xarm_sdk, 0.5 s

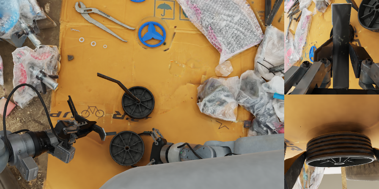R 218 48 33, 24 71 -66, -95 31 -1, 99. L 286 160 167, 27 -78 -56, -56 34 -75, 22. Camera 98 38 1170, 25 -3 -97, -12 -99 0
right.set_servo_cartesian([217.8, 47.6, 32.9, -179.1, 48.5, -107.6])
right.set_gripper_position(832)
left.set_servo_cartesian([285.5, 159.6, 166.7, -126.8, -20.5, -146.5])
left.set_gripper_position(183)

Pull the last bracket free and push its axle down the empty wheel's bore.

right.set_servo_cartesian([216.2, 47.4, 24.9, -180.2, 48.2, -107.6])
right.set_gripper_position(729)
left.set_servo_cartesian([285.5, 159.6, 166.7, -126.8, -20.4, -146.5])
left.set_gripper_position(0)
